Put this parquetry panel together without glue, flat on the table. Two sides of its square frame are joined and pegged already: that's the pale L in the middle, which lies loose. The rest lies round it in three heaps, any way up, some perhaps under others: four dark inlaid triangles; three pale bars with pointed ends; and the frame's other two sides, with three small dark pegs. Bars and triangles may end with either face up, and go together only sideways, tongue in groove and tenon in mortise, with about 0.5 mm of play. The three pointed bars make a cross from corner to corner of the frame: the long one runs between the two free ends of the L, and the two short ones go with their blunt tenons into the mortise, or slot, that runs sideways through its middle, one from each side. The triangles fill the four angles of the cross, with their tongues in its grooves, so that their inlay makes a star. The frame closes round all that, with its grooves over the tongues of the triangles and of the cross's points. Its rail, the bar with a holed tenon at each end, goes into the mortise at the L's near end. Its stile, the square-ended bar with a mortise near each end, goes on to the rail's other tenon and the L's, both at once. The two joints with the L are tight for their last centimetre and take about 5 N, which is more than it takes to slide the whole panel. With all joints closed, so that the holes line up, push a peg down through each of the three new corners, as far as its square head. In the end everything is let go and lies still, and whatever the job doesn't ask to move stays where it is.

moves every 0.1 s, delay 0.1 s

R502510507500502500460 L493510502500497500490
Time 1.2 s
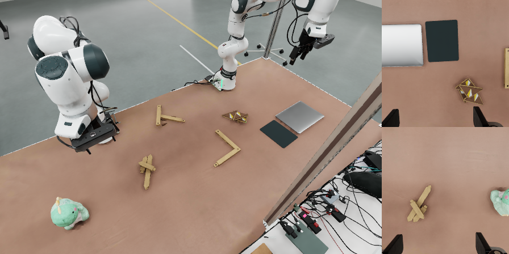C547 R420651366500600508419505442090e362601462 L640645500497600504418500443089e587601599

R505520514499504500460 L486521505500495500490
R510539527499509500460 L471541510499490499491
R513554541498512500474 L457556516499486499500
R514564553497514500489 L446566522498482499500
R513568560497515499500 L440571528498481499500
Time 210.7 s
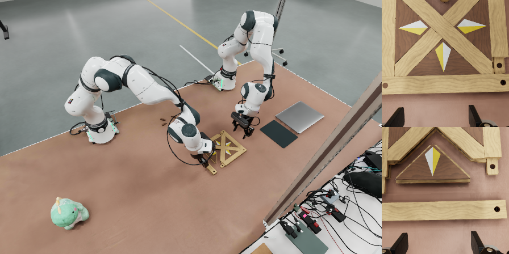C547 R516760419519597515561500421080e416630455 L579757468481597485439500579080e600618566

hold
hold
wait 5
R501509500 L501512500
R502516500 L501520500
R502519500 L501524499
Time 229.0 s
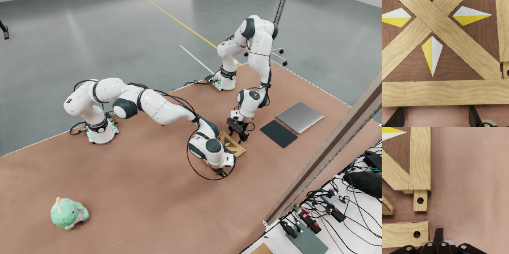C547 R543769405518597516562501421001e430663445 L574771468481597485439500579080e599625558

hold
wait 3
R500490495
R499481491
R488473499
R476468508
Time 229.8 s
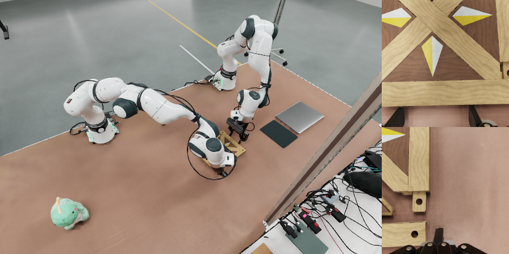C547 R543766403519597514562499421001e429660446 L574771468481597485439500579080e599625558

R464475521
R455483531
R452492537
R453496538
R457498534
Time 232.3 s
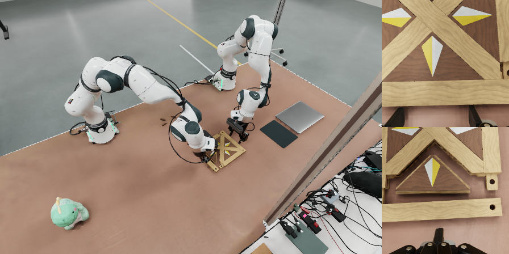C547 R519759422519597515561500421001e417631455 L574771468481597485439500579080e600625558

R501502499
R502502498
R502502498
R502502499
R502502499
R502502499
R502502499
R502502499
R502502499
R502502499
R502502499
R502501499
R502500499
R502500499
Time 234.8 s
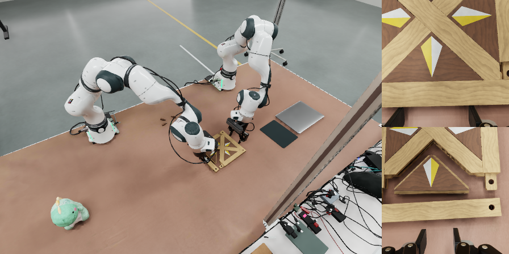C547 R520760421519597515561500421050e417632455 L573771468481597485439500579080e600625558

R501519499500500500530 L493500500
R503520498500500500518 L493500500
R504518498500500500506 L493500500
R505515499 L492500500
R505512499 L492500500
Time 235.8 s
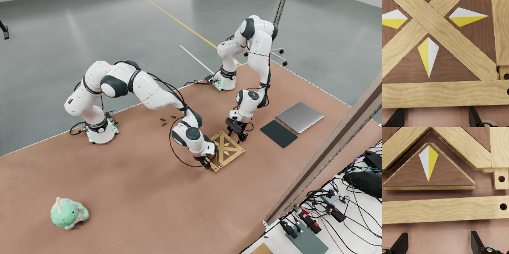C547 R519770421518597515562501421080e420636454 L571771468480597485440500580080e599625558

R502506500 L496500500
R502503500 L500500499
R503501499 L502500499
R503500499 L504500499
R502500499 L504500499
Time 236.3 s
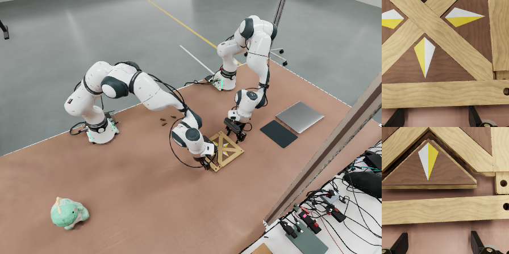C547 R519771421518597515562500421080e421637453 L569771468480597486440499580080e598625557

L503500499
L503500500
hold
hold
hold
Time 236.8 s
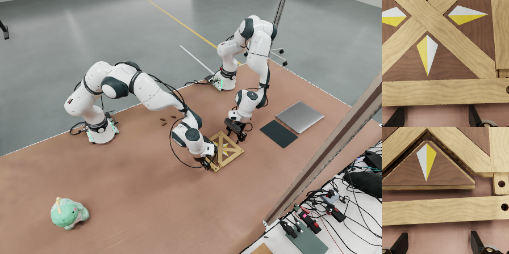C547 R520771421519597515561500421080e421637453 L570771468481597485440500580080e598625557

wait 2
L499500500
hold
R500500501 L497500501
R500500502 L496500501
R501500503 L495500501
R501500503 L495500501
R501500504 L496500501
R501500505 L496500501
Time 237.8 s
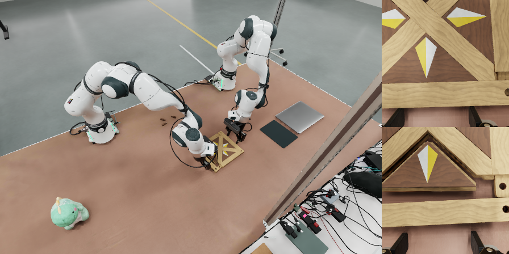C547 R520771422519597515562500421080e421637453 L569771468481597485440500580080e598625557

R502500507 L496500501
R502500509 L497500501
R502500510 L497500501
R503500512 L497500501
R503500513 L498500501
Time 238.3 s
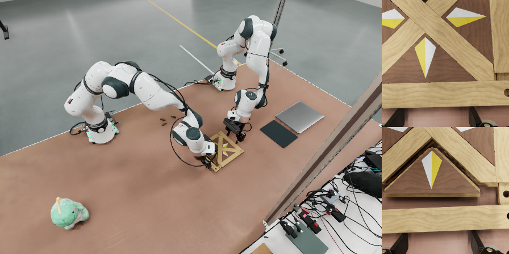C547 R521771424519597516563500422080e421637454 L569771468481597485440500580080e597625557

R502500513 L498500501
R501500510
R501501510
R500501510500503501500
R500501509500503501500
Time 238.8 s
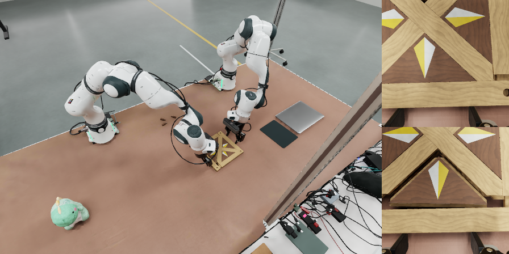C547 R522771428519597516563500422080e422637455 L568771468481597485440500580080e597625557

R500501508499503501500
R499501508499503501500
R499501507
R498500506
R498500505
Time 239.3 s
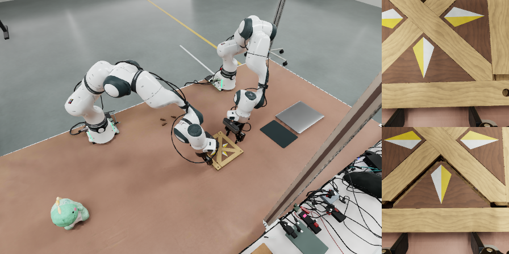C547 R523771429520597516563500422080e422638456 L568771468481597485440500580080e597625557

R497500504
R497500504
R497500504
R497500504
R497500503
R497500502
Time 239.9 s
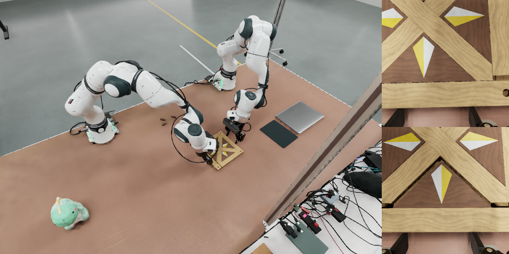C547 R523771430520597516561500421080e422638456 L568771468481597485440500580080e597625557

R497500501
R497499500
R498499499
R498498499
R498498499
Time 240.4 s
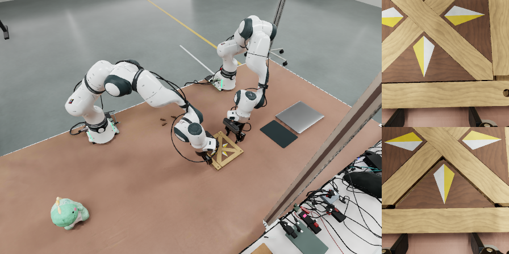C547 R523772431519597515561500421080e422637457 L568771468481597485440500580080e597625557

R498498499
R498498499
R498498499
R498498499
R498498499
R499499499
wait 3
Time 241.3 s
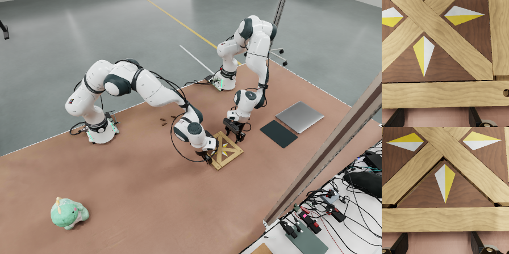C547 R523771431519597515561500421080e422637457 L568771468481597485440500580080e597625557

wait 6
R501501500 L499501500
R502502501 L498501499
R502502501 L497502499
R504503502 L496502497
R505503503 L495503496
R507503505 L493503494
R509504507 L491504493
R512504509 L488504490
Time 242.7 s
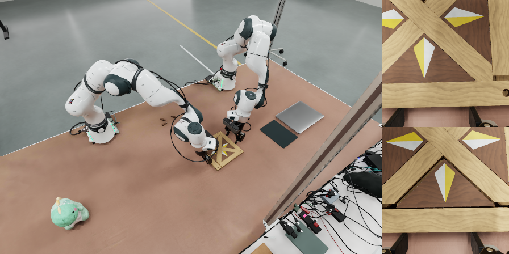C547 R522771431519597514561500421080e422637457 L568771468481597485440500580080e597625557

R515505511 L485505487
R519505513 L482506485
R521505515 L480506484
R522505516 L480506483
R524506518 L479506482
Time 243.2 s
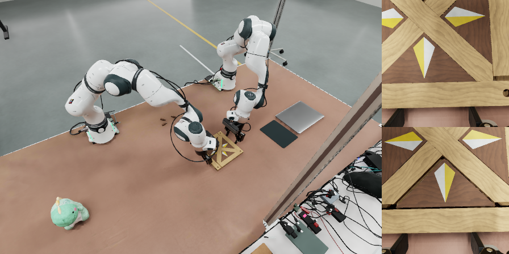C547 R523771431518597514561500420080e422637458 L567771467481597486439500580080e596625557

R525506518 L480506482
R526506518 L480506482
R527506519502499498500 L479506482
R528506520502499497500 L479506481
R528506520502499497500 L479506481
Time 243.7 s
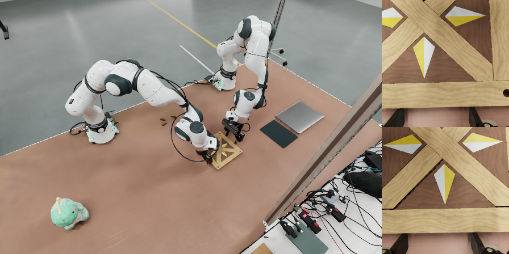C547 R523771431516598514561501421080e422638458 L567771467482597487439500579080e596625556

R529506521501499497500 L479506481
R529506521501499497500 L479506481
R529506521501499497500 L479506481
R529506521502499496500 L479506481
R529506521502499496500 L479506481
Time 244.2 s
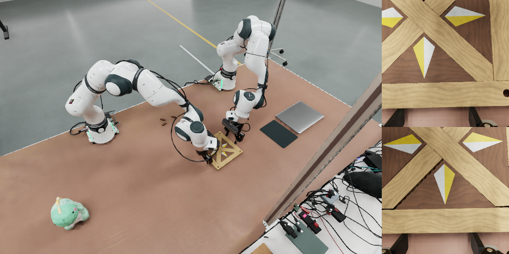C547 R523771431516598513561501421080e423638458 L567771467482598487439499579080e595625556

R529506521502499496500 L479506481
R529506521502499496500 L479506481
R529506521502499496500 L479506481
R529506521502499496500 L479506481
R529506522502499496500 L478506481
R529507522502499496500 L478506480
R529507523502499496500 L477506480
R529507525502499496500 L477506479
R529507527502499496500 L476507478
R528508528502499496500 L475507477
R528508530502499496500 L473507475497500502500
R528508532502499496500 L472507473497500502500
R528508532502499496500 L471507472497500502500
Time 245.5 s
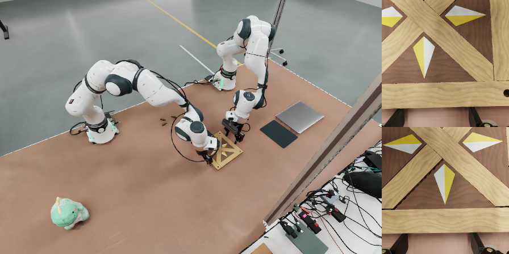C547 R523771431516598513561501421080e423638458 L567771467483598487439499579080e595625556

R528508533502499496500 L470507471497500502500
R528508533502499496500 L470507471497500503500
R528508533502499496500 L469507470497500503500
R528508533502499496500 L469507470496500503500
R528508533502499496500 L469507470496500503500
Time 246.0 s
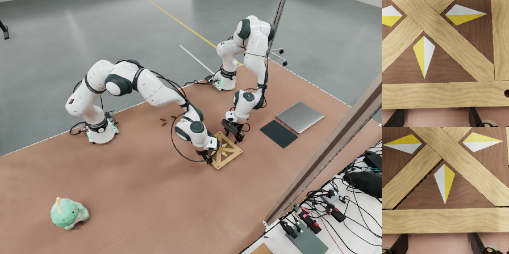C547 R523771431516598513561501421080e423638458 L567771467484598489439499579080e594625556

R528508533502499496500 L469507470496500503500
R528508533502499496500 L469507470496500503500
R528508533502499496500 L469507470496500504500
R528508533502499496500 L469507470496500504500
R528508533502499496500 L469507470496500504500
R528508533502499496500 L469507470496500504500
R528508533503499496500 L469507470496500504500
R528508533503499496500 L469507470496500504500
R528508533503499496500 L469507470496500504500
R528508533503499496500 L469507470496500504500
R522506527503499496500 L475506476496500504500
R517504520503499496500 L480505482496500504500
R511502514503499496500 L486504487496500504500
R506500508503499496500 L491503492496500504500
R506500507503499496500 L492503493496500504500
R503499504503499496500 L495502495496500503500
R501497502502499496500 L498502498497500502500
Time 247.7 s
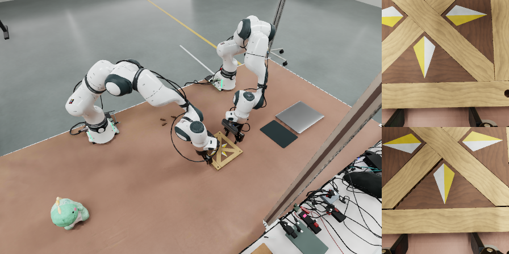C547 R522772431516598513561501420080e422638458 L567771467482598487438500579080e595625556

R500497499502499496500 L498503498
R499497498502499497500 L499503499
R499498496503498497500 L498503498
R499498496503498497500 L497503498
R500498497503498497500 L497503498
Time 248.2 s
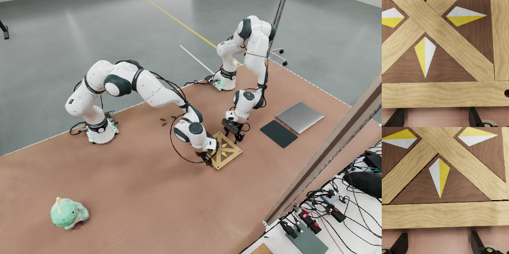C547 R522772428517598512560500420080e422637457 L567771467482597485438500579080e595625556

R500498498503499497500 L496503497
R500498499503499497500 L495503496
R501498501503499497500 L495503496
R501498502503498497500 L495503495
R501498503503498497500 L494503494
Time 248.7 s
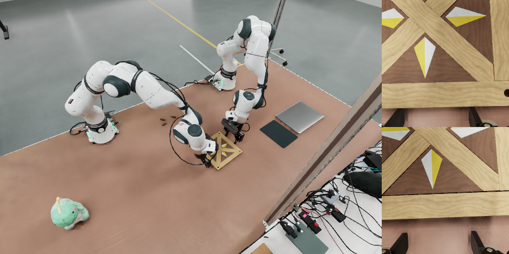C547 R521772425517598512560499420080e422637456 L566771467482597485438500579080e595625556

R502498504503498497500 L494503494
R502498505503499498500 L494503494
R502498506503499498500 L494503494
R502498506503499498500 L494504494
R502498506503499498500 L495504494
R502498506503499498500 L496504495
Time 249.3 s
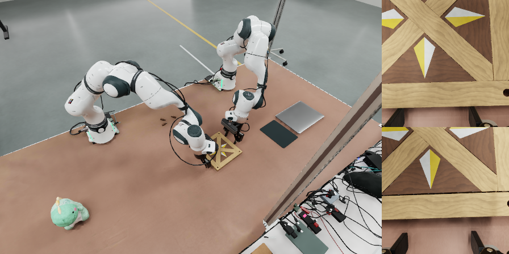C547 R521772425518598513561500421080e422637455 L565771467482597485439501579080e595626556

R501498504502499498500 L497504496
R500499502 L499504497
L500503498
L501502499
hold
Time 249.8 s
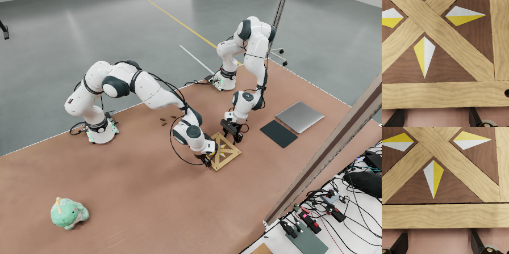C547 R521771426519597515561501421080e421637455 L564772465481597485439500579080e595627555

hold
L502500501
L502500501
L502500501
L501499501
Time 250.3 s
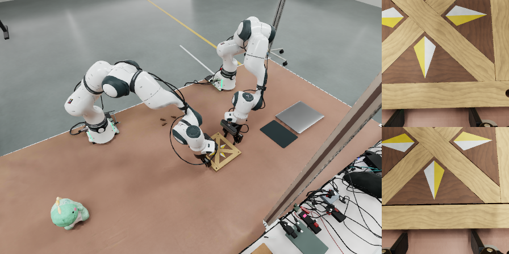C547 R521771426519597515561500421080e421637455 L564772465481597485439500579080e595627555

R502501500 L501499500
R502501501 L500499500
R503502502 L499498499
R504502502 L498498498
R505503503 L497498498
R507503503 L495499497
R509504504 L493499495
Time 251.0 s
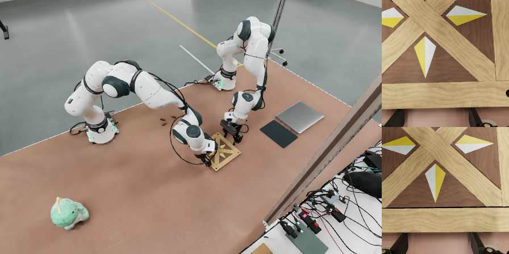C547 R521771427519597515562500421080e421637455 L564772465481597485439501579080e595627555

R512504507 L490500493
R515505509 L487501491
R518505511 L485501489
R520506513 L482501488
R521506514 L482501487
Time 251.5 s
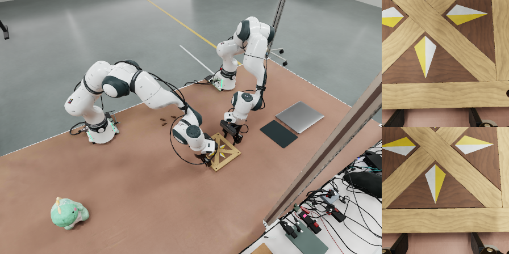C547 R521771426519597515561500421080e421637455 L564772464482597486439501579080e594627554

R523506516 L479502486
R526507518 L477502484
R526507518 L477502484
R527507519 L476502483498500503500
R528507520 L474502482498500503500
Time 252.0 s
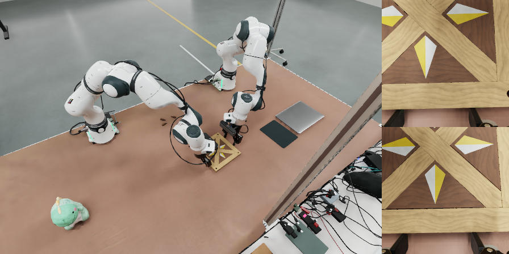C547 R521771426519597515561500421080e421637455 L564772464483598487439500579080e593627554

R529507521 L474502481498500503500
R529507521 L473502481498500503500
R529507521 L473502481497500503500
R529507521 L473502481497500503500
R529507521 L473502481497500503500
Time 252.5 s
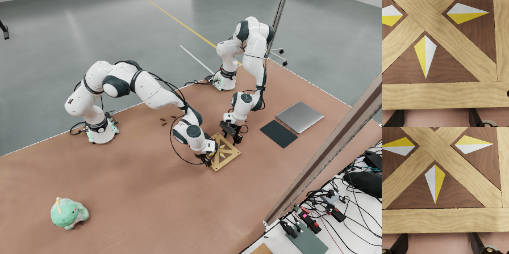C547 R521771426519597515561500421080e421637455 L564772464484598488439500579080e593627554

R529507521 L473502481497500503500
R529507521 L473502481497500503500
R529507521 L473502481497500503500
R529507521 L473502481497500504500
R529507521 L473502481497500504500
R524506517 L478500485497500504500
R518504514 L484499489497500504500
R513502510 L489497493497500504500
R507500506 L494495497497500504500
R502499502 L500493501497500504500
R496497498 L506491506497500503500
R490492493 L510483509498500503500
R484488489 L514477515
R486469491 L512459516
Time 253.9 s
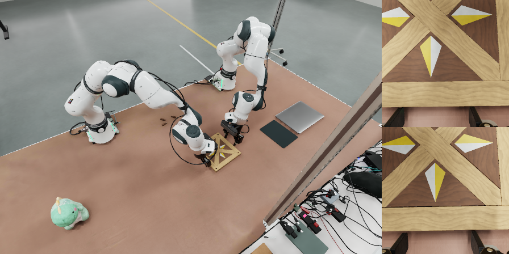C547 R520770425519597515561500421080e420635455 L566770463481597485438500579080e595625556

R490452495 L509442517
R487443514498504504500 L507429519501501500500
R480441531496508509500 L508423521501502500500
R468460553491516516500 L523428528495502506500
R471478545492513514500 L527450529495502506500
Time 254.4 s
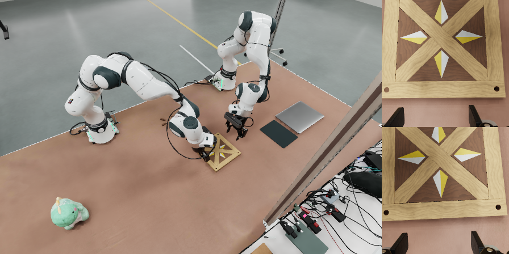C547 R516752430516598512556501417080e413626460 L566747461475595481438500578080e597617567

R467494554490516516500 L541461535492502510500
R474502530492512512500 L537477533494501508500
R469505535490516516500 L540475531490501512500
R466503544489519519500 L543471530488501515500
R462500559488523523500 L538473528489501514500
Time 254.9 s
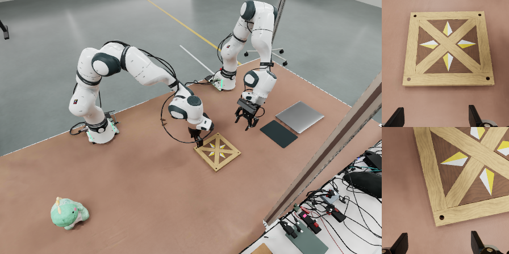C547 R506752451500600504539504408080e409620473 L580734467459585467438500578080e601609582

R462496570488524524500 L533478527492502510500
R464495571489525524500e507509529 L518488521496502505500
R467494567489525524500e512515524 L504495516
R470497562490525525500 L496499513
R473501561492525525500 L494500512
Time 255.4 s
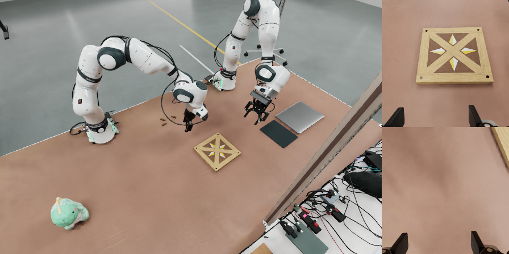C547 R488750485468595503508506401080e410621483 L589728471450577460438500578080e605607590

R475505565494525526500 L496501512
R476508570496526526500 L499501512
R479509566498524524500 L501501512
R482509560498521521500 L503500509
R489507543498517516500 L503500506
